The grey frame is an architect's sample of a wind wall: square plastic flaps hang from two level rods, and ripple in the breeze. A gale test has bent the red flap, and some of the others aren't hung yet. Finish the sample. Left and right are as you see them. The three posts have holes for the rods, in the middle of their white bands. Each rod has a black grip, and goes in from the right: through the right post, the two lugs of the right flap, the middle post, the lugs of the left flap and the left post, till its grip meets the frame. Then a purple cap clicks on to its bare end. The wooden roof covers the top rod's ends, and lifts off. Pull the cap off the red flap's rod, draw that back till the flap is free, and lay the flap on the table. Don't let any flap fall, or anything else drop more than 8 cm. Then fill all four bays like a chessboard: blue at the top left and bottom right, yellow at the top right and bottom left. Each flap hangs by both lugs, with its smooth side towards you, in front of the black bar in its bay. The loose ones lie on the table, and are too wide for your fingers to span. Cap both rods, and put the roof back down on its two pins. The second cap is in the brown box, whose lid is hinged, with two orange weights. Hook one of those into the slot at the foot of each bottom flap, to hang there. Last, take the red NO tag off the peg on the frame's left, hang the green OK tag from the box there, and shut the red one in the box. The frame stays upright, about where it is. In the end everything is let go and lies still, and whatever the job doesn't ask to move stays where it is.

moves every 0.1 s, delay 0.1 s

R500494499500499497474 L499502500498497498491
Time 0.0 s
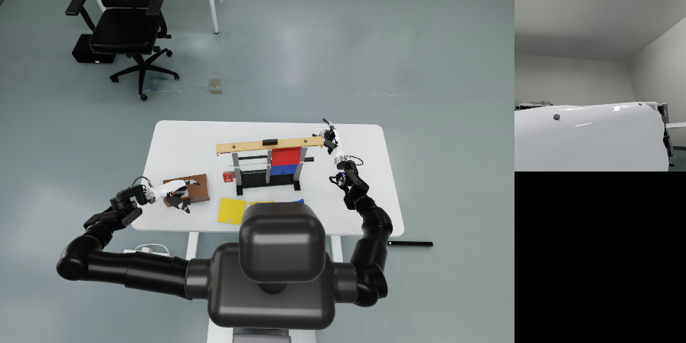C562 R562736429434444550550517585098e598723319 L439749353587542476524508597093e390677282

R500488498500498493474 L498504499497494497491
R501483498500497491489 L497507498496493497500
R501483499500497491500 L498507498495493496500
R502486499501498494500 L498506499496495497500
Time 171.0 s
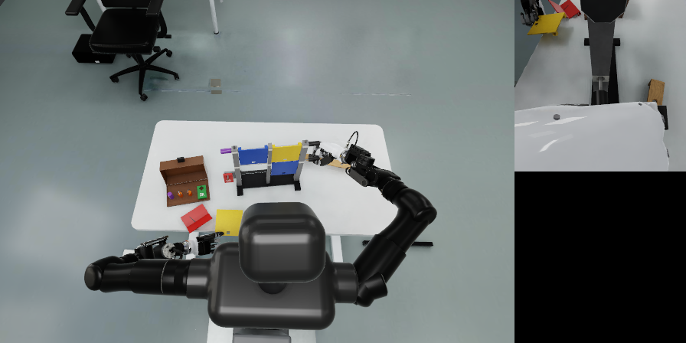C562 R558753398424565495491497600017e609682316 L464791330581490558500598518002e390712278

R514500501
R515500501
R515500501
R525499502
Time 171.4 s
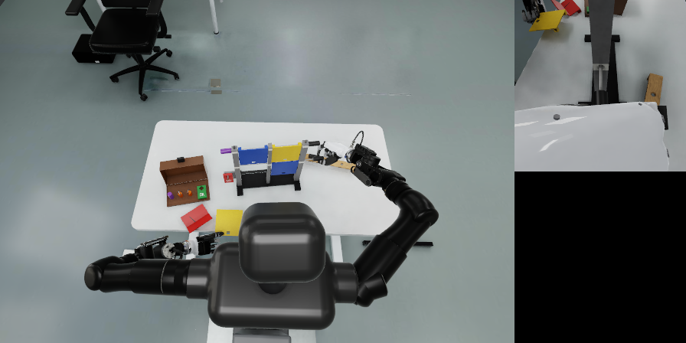C562 R563753398424565495491497600017e610683315 L464791330581490558500598518002e390712278

R535499503
R533500503
R532499503
R534499503
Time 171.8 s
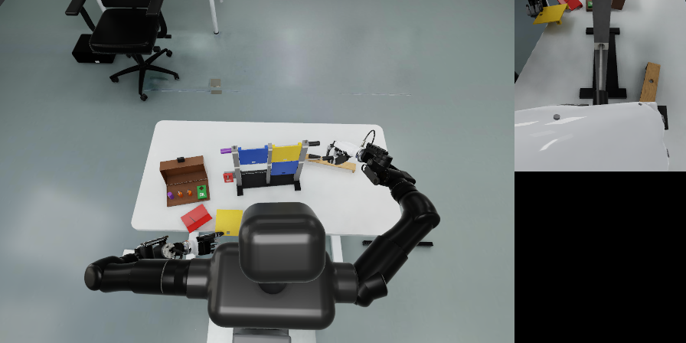C562 R575753399424565494490498599018e612684314 L464791330581490558500598518002e390712278

R534499503
R521499503
R517499503
R517499502
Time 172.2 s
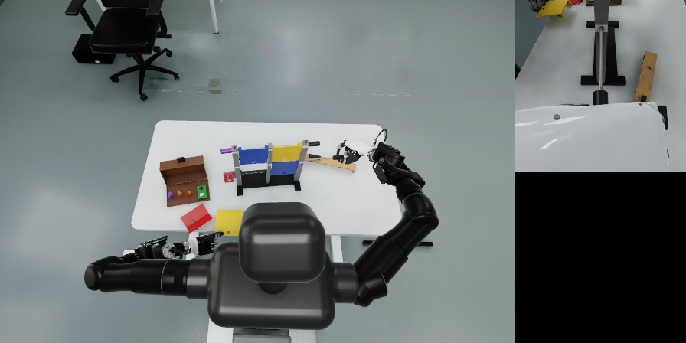C562 R583753400424565494490498600018e612685314 L464791330581490558500598518002e390712278

R517499502
R514499502
R512499502
R510499502
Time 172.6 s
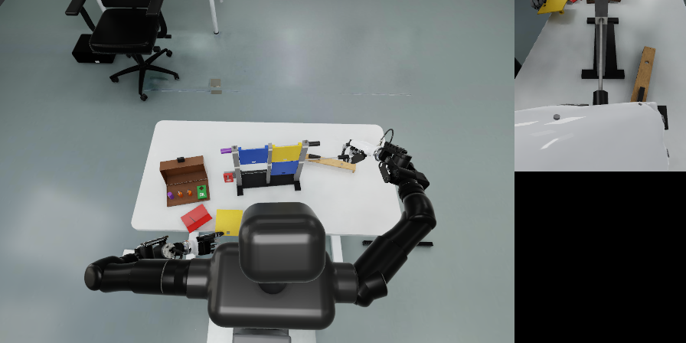C562 R589753401424565494491498600018e612687314 L464791330581490558500598518002e390712278

R509499502
R509499502
R510499501
R507499501
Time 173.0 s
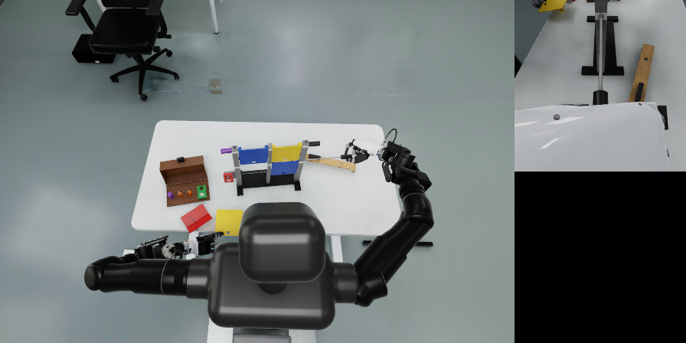C562 R592753401424565494491498600018e612688315 L464791330581490558500598518002e390712278

R504499501
R502498501
R502498501
R502499501
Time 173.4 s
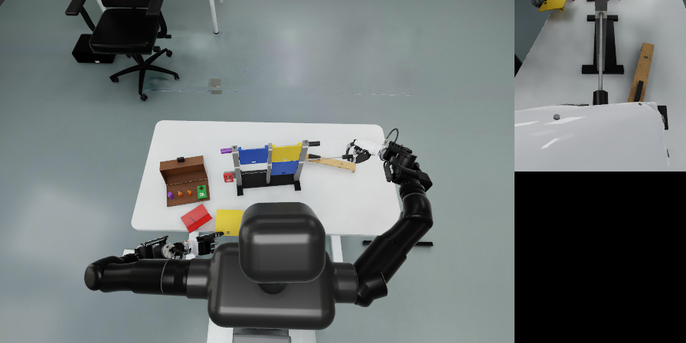C562 R593753401424565494491498600018e612688315 L464791330581490558500598518002e390712278

R502499501
R502498501
R502498501
R502498501
R502498501
R502499501
R502499501
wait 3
L506492501502499499500e499498499
L517476503507497498500e498493498
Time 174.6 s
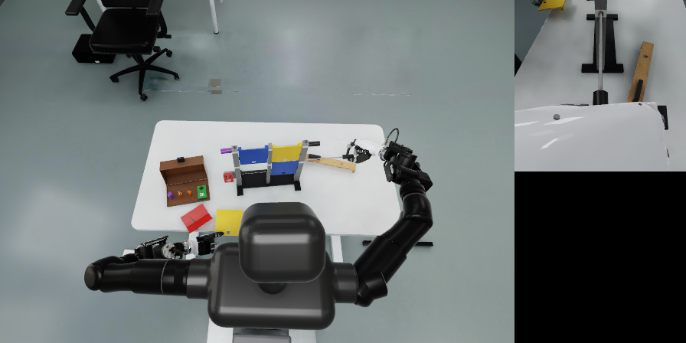C562 R593753401424565495491498600018e612688315 L464790330581489558500598518002e390711278

L520471503508498498500e498492497
L511484499504500499500e499495498
L501496499
hold
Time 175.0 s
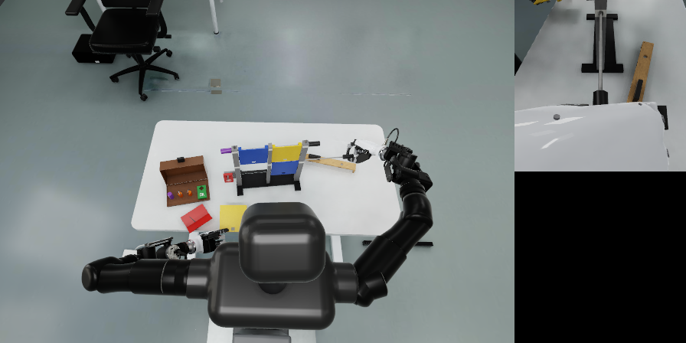C562 R594753401425565495491497600018e612688315 L470782332579483559501596526002e389710278

hold
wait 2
L504499505501499500500e501504502
L513495521505495499500e504512508
L525487540509492498500e508522516
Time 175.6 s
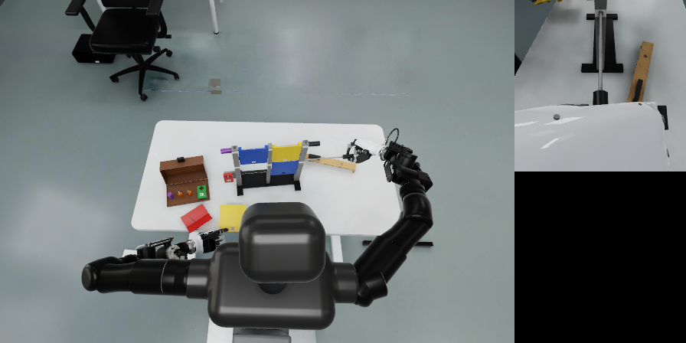C562 R594753401425565495491497600018e612688315 L470783333578483561500596527002e390711279

L537476552512491498500e513528525
L544468553514491497500e518530532
L548463548514493497500e522528536
L547463539513496499500e523523536
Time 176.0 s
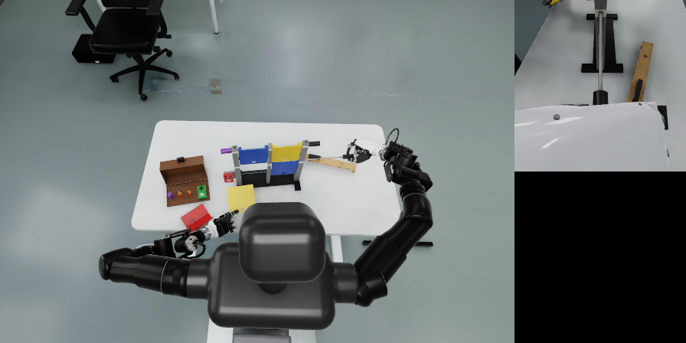C562 R594753401425565495491497600018e612688315 L482775352568473568495591541002e394720288

L541466527511498499500e521516531
L528476515507499499500e514509520
L514488506503500499500e507504509
L505496501
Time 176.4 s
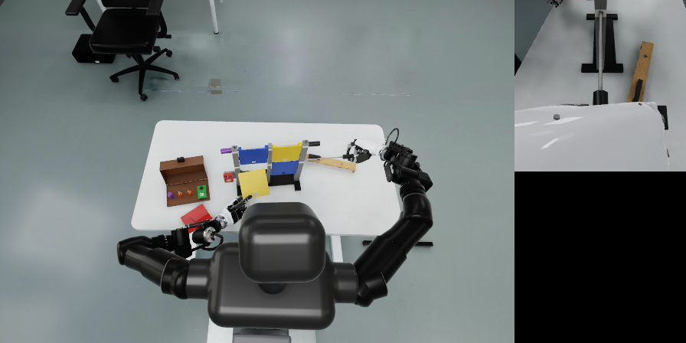C562 R594753401425565495491497600018e612688315 L494765362566465567493585552002e401726298

hold
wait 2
L501500504498501500500
L501500508497501500500
L499499508
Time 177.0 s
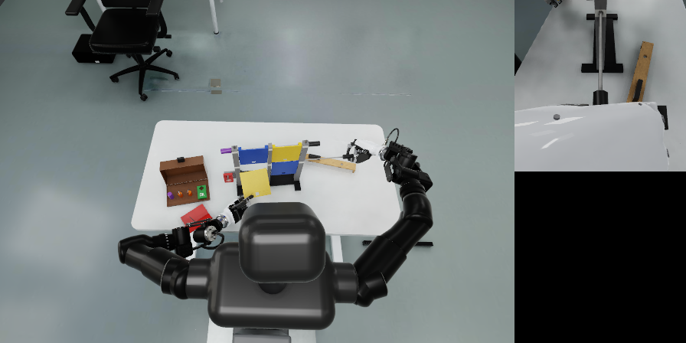C562 R594753401425565495491497600018e612688315 L495765363566466567494586550002e402726299

L498499507
L499500507
L501500508
L503500506
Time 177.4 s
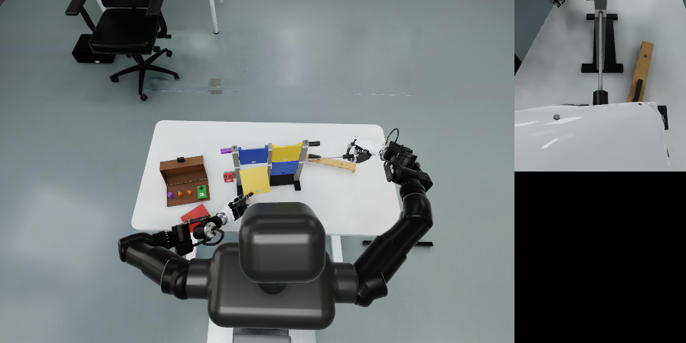C562 R594753401425565495491497600017e612688315 L495765365566466567493586550002e402725300

L503499505500501500500
L502499505500502501500
L498499505500503502500
L496499505501504503500e496486509
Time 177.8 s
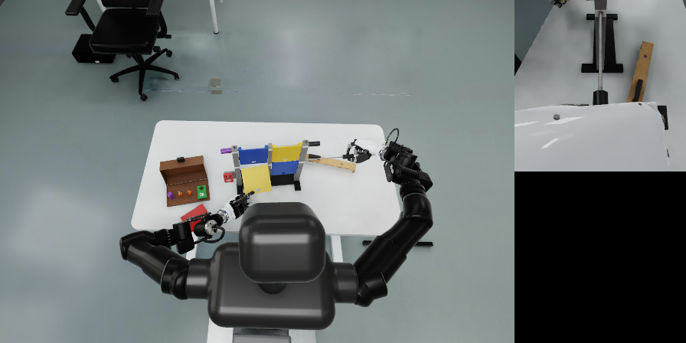C562 R594753401425565495491497600017e612688315 L496765367568467566494587550002e402725302

L495499504501504503500e497486508
L496496506501503502500
L496497506
L496499506500502502500
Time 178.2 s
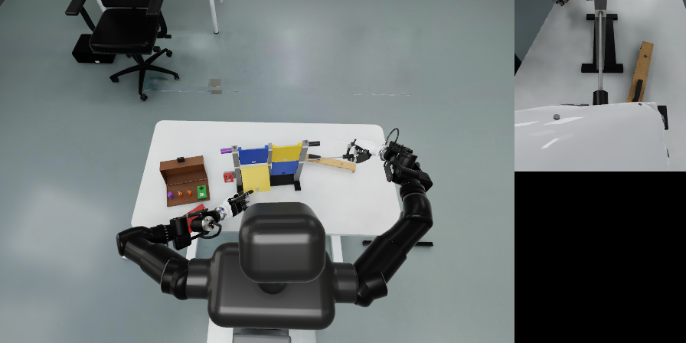C562 R594753401425565495491497600017e612688315 L495764367572469562494586550002e401720304

L497500504
L497499505
L498500505
L497500506
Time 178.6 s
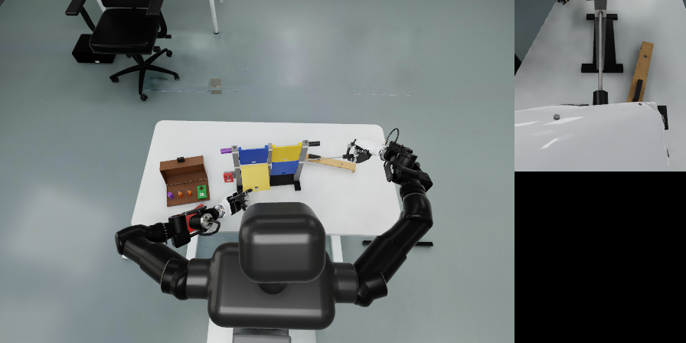C562 R594753401425565495491497600017e612688315 L494764369574471561493586550002e401719305

L498499504
L498498504
L498498505
L498498506
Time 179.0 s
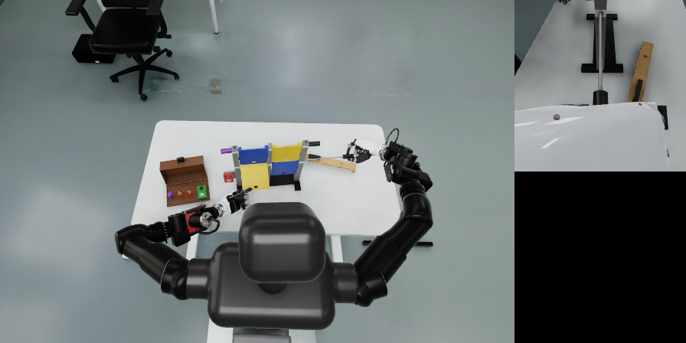C562 R594753401425565495491497600017e612688315 L494764370574471561493587550002e401719305

L498499505
L499499504
L499499502
L499499502
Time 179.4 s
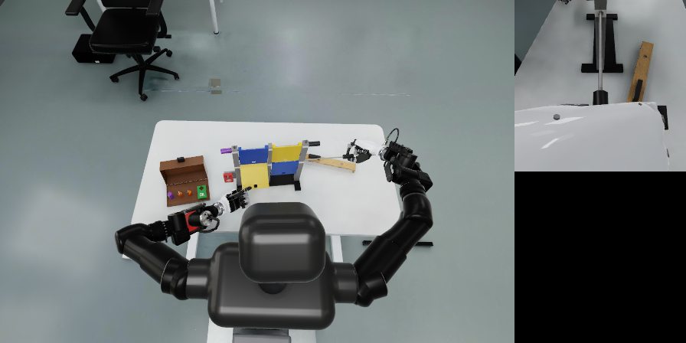C562 R594753401425565495491497600017e612688315 L493764371574471561493586550002e401718305

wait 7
L500500500501502499500
L500501499502503498500
L499502500
L499503499
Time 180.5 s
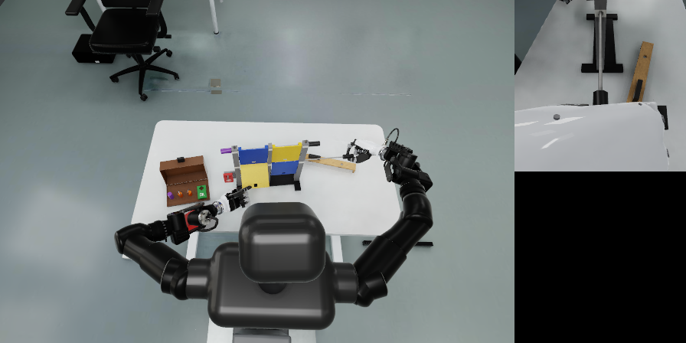C562 R594753401425565495491497600017e612688315 L493763372575468559496586552002e401718305

R496500499 L500502499
R492500499 L500502499
R490500499 L500501499
R490500498 L501501498
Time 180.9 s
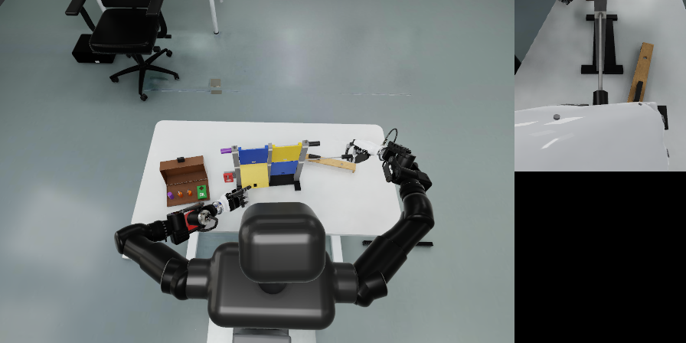C562 R591753401425566495491497600017e612687314 L493764372575468559496585552002e401718305

R487500498 L501501498
R485500498 L501501498
R487499498 L501501498
R487499498 L500501499
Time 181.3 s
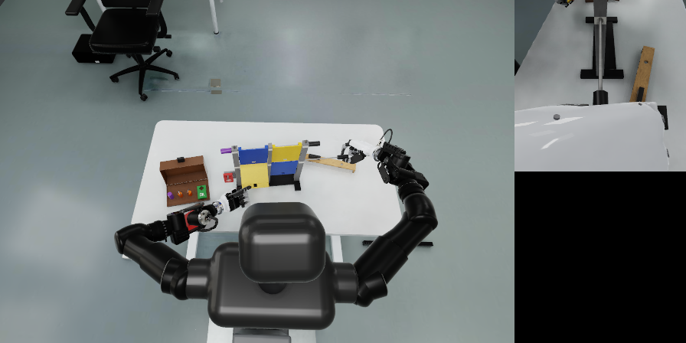C562 R587753400425566495491497600017e613686314 L493764372575468558496586552002e401718305

R486500499 L500501499
R484500499
R484500498
R484500498
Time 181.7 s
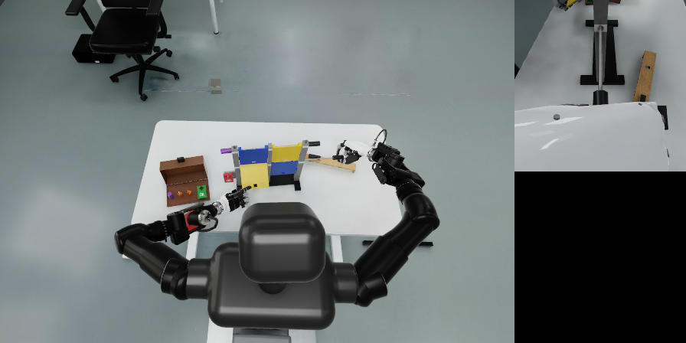C562 R582753400425566495491497600017e613685313 L493764372575468559496586552002e401718305

R484500498
R486500499
R485500499
R484500498
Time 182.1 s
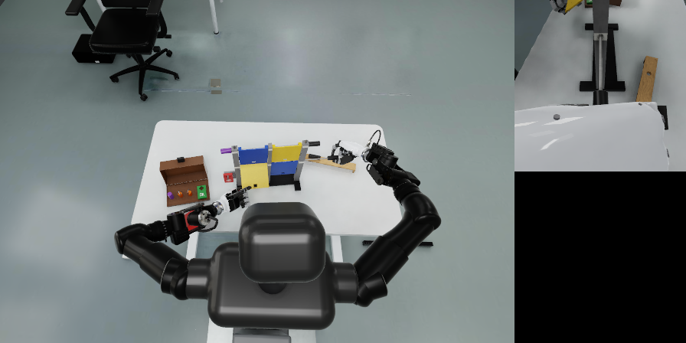C562 R577753399425566495491497600017e612684313 L493764371575468558496586552002e401718305

R483500498
R483500498
R482500498
R483500498
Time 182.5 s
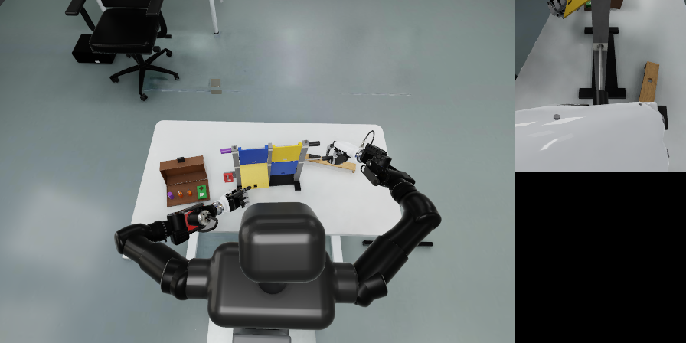C562 R570753399425566495492497600017e612683314 L493764371575468558496586552002e401718305

R485500499
R486500499
R485500498
R485500498
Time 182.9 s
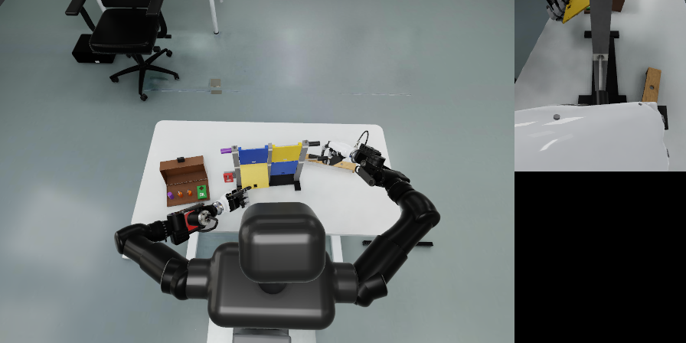C562 R566753398425566495491497600017e611683315 L493764371575468558496586552002e401718305

R490500499
R491501499
R490501499
R489500498
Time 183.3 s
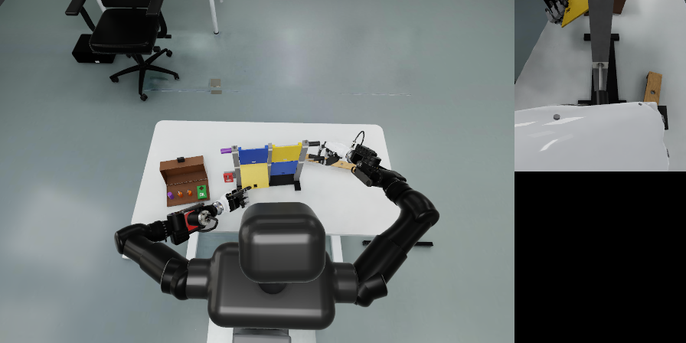C562 R562753398425565495491497600017e610682315 L493764371575468558496586552002e401718305

R489500498
R490501499
R493501499
R494500499
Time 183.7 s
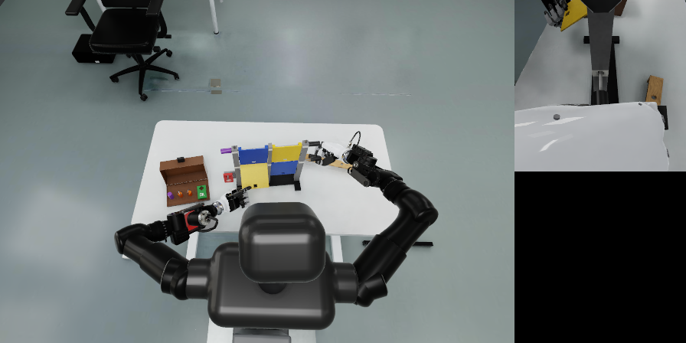C562 R559753398425565495491497600017e609682316 L493764371575468558496586552002e401718305

R493500499
R492501499
R493501499
R494500498
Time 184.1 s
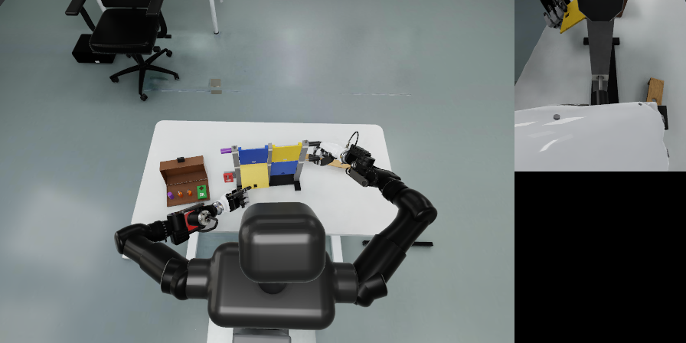C562 R557753398425565495491497600017e609682317 L493764371575468558496586552002e401718305

R493500498
R493501499
R493501499
R494500499
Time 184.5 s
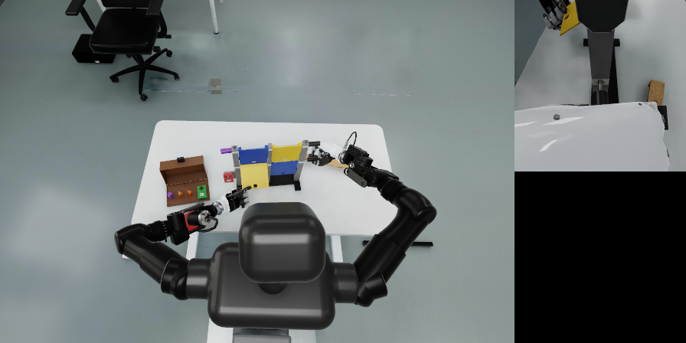C562 R556753398425565495491497600017e608682317 L493764371575468558496586552002e401718305

R494500499
R493501499
R493501499
R494500498
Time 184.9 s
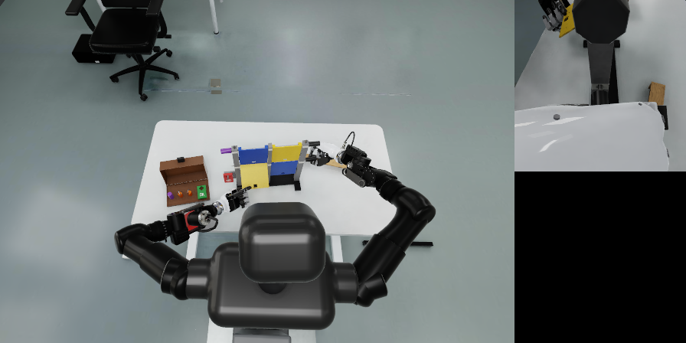C562 R554753398425565495491497600017e608682317 L493764371575468558496586552002e401718305

R495500499
R496501499
R497501499
R498500499
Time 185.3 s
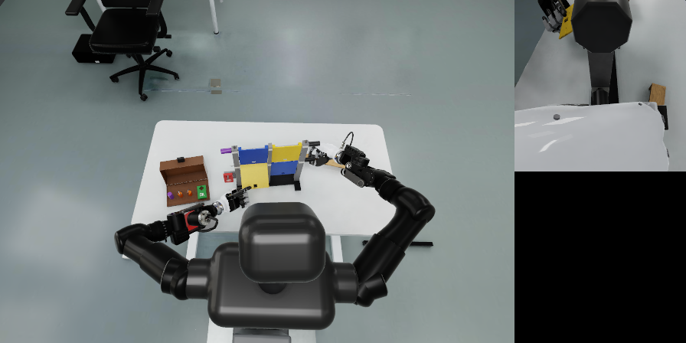C562 R553753397425565495491497600017e607682318 L493764371575468558496586552002e401719305

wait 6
L500505503506500501500
L499509506512500501500
L499512507514500501500
L500511506513500501500
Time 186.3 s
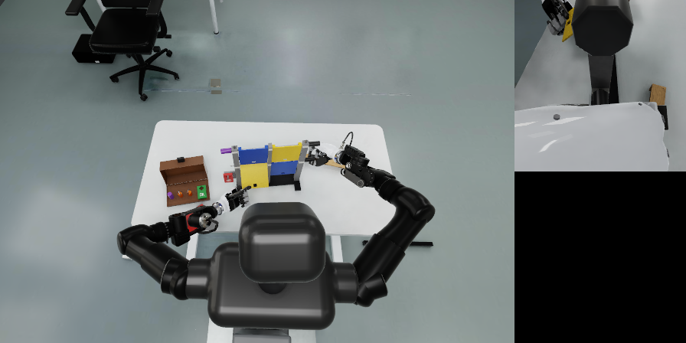C562 R553753397425565495491497600017e607682318 L493766373576463554495579561002e402721305

L500507504507500500500
L500507504507500500500
L500507506510500501500
L500507505508499501500
